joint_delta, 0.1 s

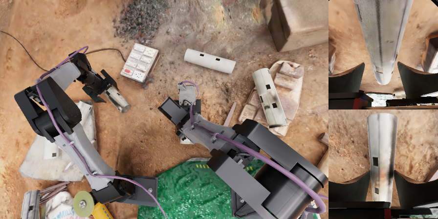R joints 49 122 61 -7 24 44, 296 28 62, 53 -1 -85, 0 -100 1, 60. L joints 25 144 104 -47 -2 -22, 403 424 52, 4 5 -100, 74 -68 0, 87. Camera 153 -4 742, 24 19 -95, 5 -98 -19

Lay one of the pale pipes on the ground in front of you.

R490539508506477485480 L495518480527502500500
